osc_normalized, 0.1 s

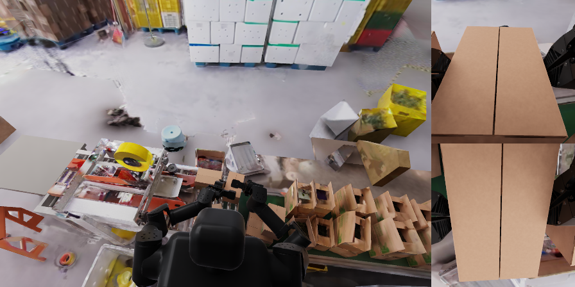R 518 -161 264, 41 13 -90, 91 -19 38, 0. L 545 -19 265, 66 -28 -70, -69 14 -71, 0. Camera -78 -1 1472, 63 4 -78, 8 -100 1

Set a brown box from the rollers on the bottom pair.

[-0.002, -0.002, 0.050, 0.001, 0.003, 0.003, 1.00, 0.001, 0.003, 0.050, -0.002, -0.009, 0.000, 1.00]
